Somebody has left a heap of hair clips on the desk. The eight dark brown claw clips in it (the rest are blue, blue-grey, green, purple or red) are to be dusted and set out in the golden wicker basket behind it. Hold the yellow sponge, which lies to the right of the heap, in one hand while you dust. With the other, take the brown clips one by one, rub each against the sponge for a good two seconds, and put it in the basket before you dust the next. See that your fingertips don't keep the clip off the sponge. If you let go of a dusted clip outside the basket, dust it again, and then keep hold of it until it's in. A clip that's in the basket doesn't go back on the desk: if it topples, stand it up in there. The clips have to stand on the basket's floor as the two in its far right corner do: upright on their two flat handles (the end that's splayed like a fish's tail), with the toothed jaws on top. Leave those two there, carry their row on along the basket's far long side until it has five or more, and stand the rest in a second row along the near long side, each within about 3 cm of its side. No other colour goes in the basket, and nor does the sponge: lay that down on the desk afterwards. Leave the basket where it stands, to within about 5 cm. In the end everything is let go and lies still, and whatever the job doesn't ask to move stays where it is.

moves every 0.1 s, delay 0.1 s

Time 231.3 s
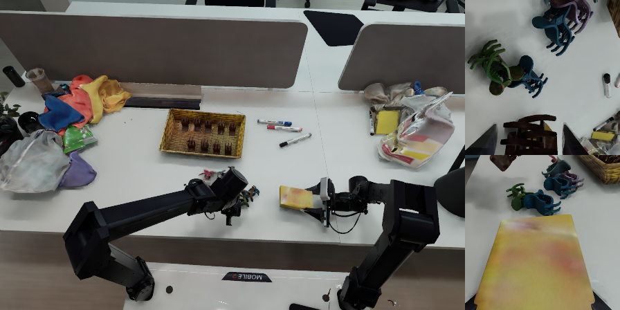C556 R556711349406528520521501598060 L508698349533579551513442580038

L535487507528533529500
L536486506528531531500
L537486506528530532500
L537486506528529534500
L537486507528528535500
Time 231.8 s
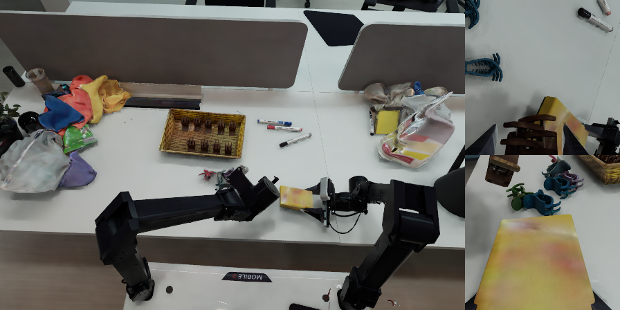C556 R556711349406528520521501598060 L528694350531568566576441525038

L538485506528526536500
L539485506527525537500
L538487506526522537500
L536490506525520536500
L521498504517512524500
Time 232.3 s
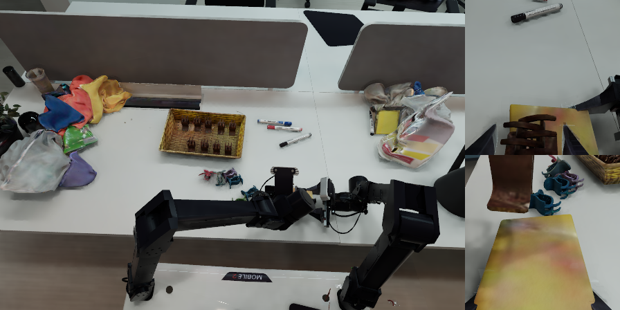C556 R556711349406528520521501598060 L547691350528554579596489473038

L508504503509505512500
L500502504504500504500
L499499503
L499497503
L499497503
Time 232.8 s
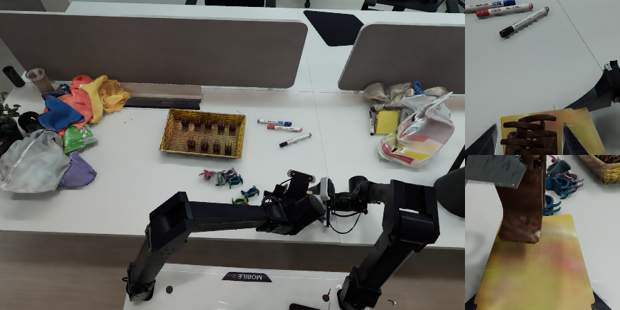C556 R556711349406528520521501598060 L549693351527552581595501468038

L499497503
L499497503
L499497503
L500497502
L500497502
L500497502
L500497502
L500497502
L500497501
hold
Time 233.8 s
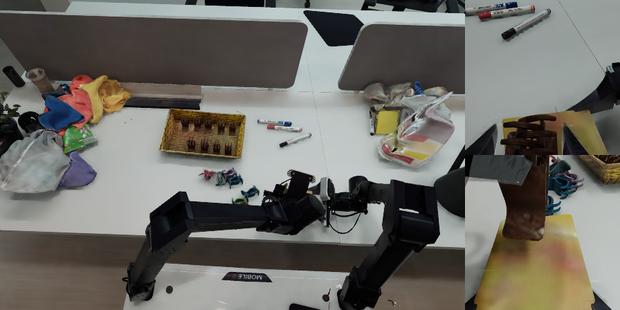C556 R556711349406528520521501598060 L549692351526551582595502468038

hold
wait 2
L500508501
L501516503
L501518502
L500514501
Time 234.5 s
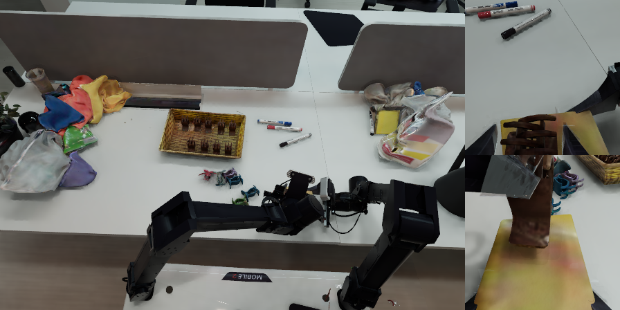C556 R556711349406528520521501598060 L549696352526551582595502469038

L500507500
L500505500
L500505500
L500504499
L500503499499501500514
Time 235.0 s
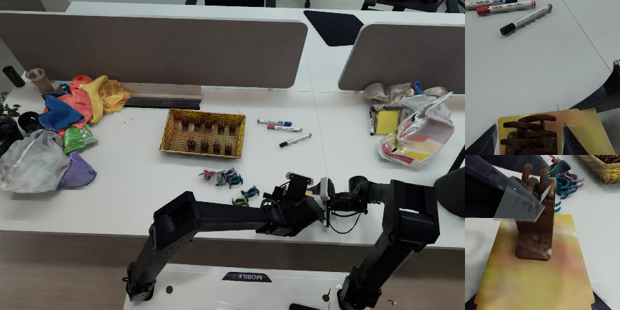C556 R556711349406528520521501598060 L549697352526550582595502469038

L500503499499501500513
L500503499499501500508
L500502499
L500502499
L500502499
L499492495498505504500
L497482491497509508500
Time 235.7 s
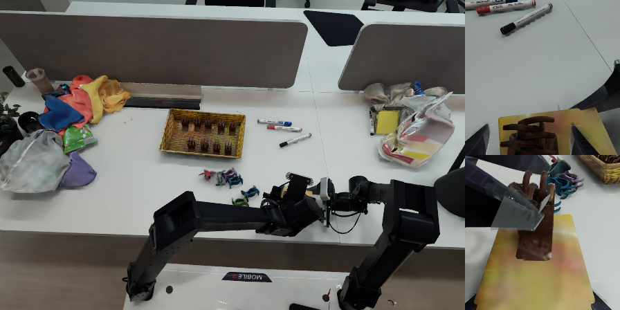C556 R556711349406528520521501598060 L548698352526551582595503468050

L496482493494519516500
L497488496492527522500
L497499498489533524500
L496503498489536523500
L497503497488538520500
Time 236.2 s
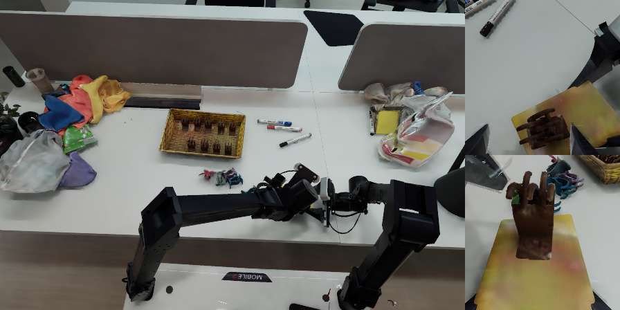C556 R556711349406528520521501598060 L547693351535567565576520438050

L498502496488538517500
L498503496487539513500
L497508495486540512500
L496508494486541509500
L496506494486541506500
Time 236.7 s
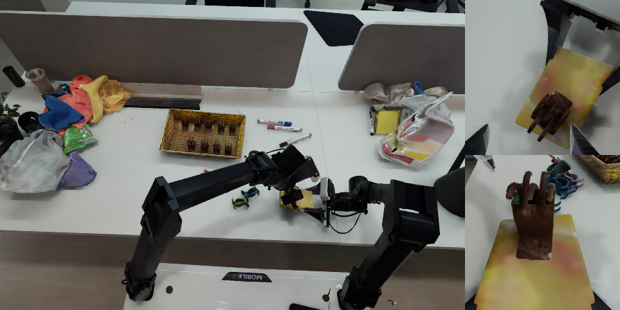C556 R556711349406528520521501598060 L546692354546586522519515403050

L496505493487540503500
L496505492488538501500
L496504490490529500500
L496503489492521499500
L498501490495512499500
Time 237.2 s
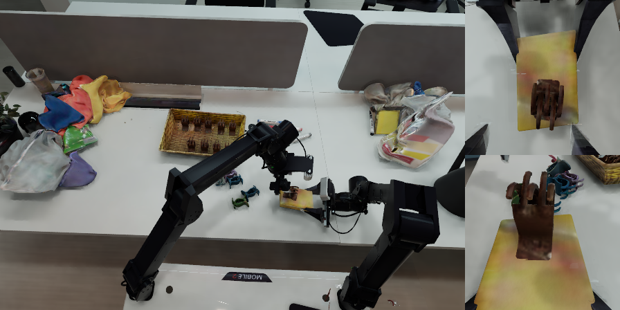C556 R556711349406528520521501598060 L545694354547588489475502403050

L499499492496506499500
L500499493497502499500
L500499494497501499500
L501499495497501499500
L501496495497501499500
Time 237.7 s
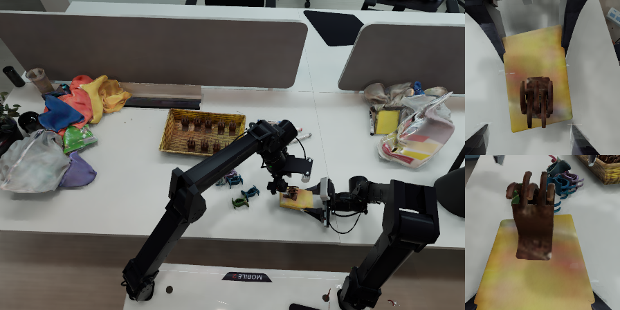C556 R556711349406528520521501598060 L544694354545588485468500405050

L501497495497501499500
L500500494497501499500
L501501494497501499500
L501499495497501499500
L501496495498501498500
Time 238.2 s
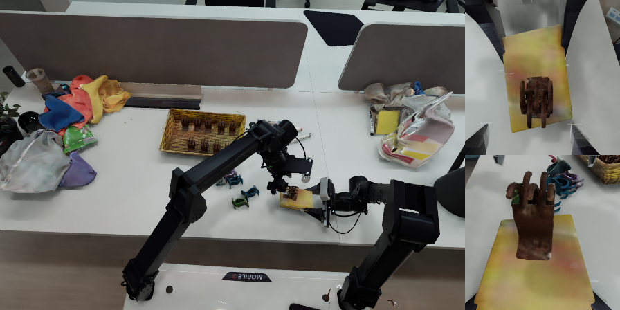C556 R556711349406528520521501598060 L544694354545588484468500405050

L501497495497501499500
L501498495497501499500
L506506493498500498500
L511518490498498498500
L514518491
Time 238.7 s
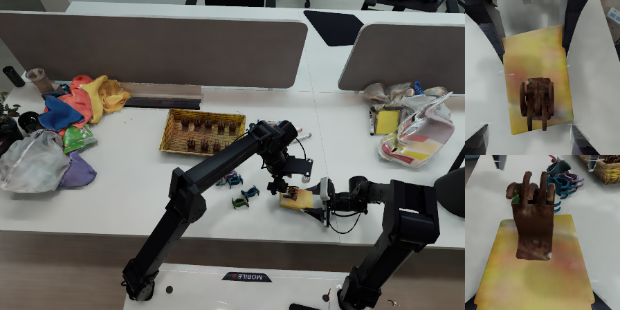C556 R556711349406528520521501598060 L545699352545588484468499405050

L514511494
L509505496
L506503496
L504501496498500499494
L502500496498500500494
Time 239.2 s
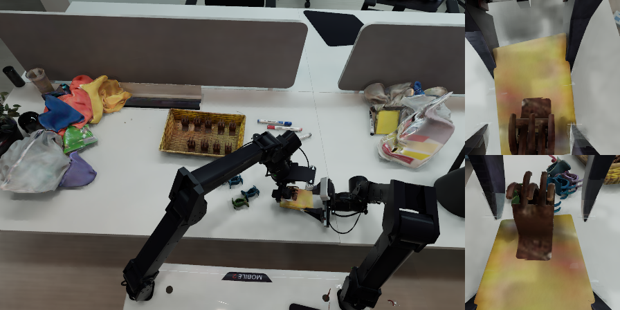C556 R556711349406528520521501598060 L549703351547587486469501405048

L501500496498500500488
L500500495498500500488
L500500495497500500491
L501500495
L501499495
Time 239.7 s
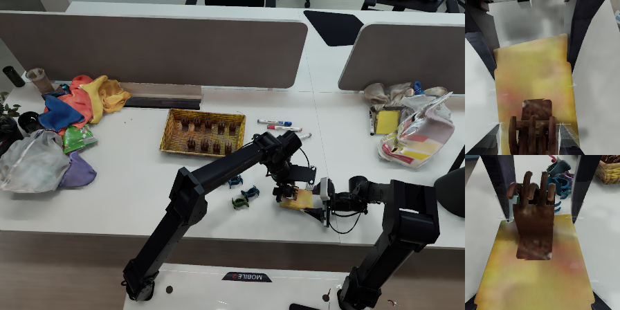C556 R556711349406528520521501598060 L549703352547587486469501405033

L501500495
L500500494
L500500494498500500494
L500500494498500500494
L501499496498500499488
L501497496498500499488
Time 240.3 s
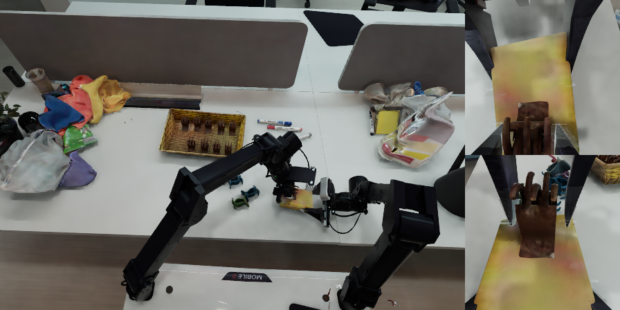C556 R556711349406528520521501598060 L549704351546588486470501405027

L501496496498500499488
L501497496498500499494
L500497496498500499494
L501497496498500499494
L501497496498500499504
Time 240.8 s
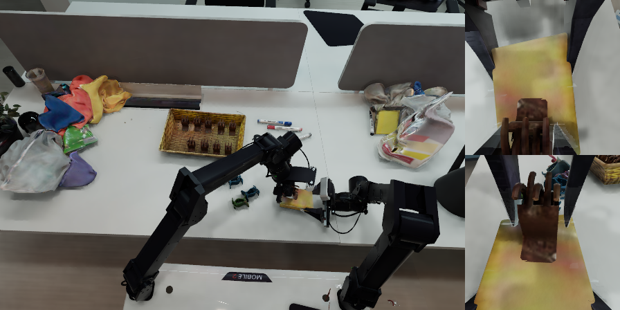C556 R556711349406528520521501598060 L549704351547587486470501405025

L500496496
L501496496
L501496496
L500496496
L500496496
L500497496
L500497496
L501496496
L501496496
L500496496
L500497495
L500497495
L500496496
L501496496
L501496496
L500500494
L499506492
L504506490
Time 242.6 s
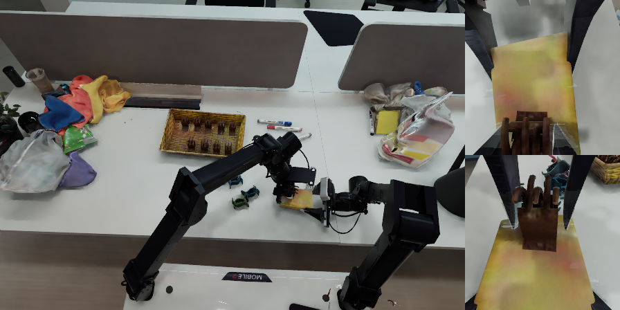C556 R556711349406529520521501598060 L549705351547587486470501405025

R500498501 L508503489
R500496501 L509501497
R499496501 L509501507497501500500
R499497501 L498503510497500501500
R499497501 L489503507496500501500
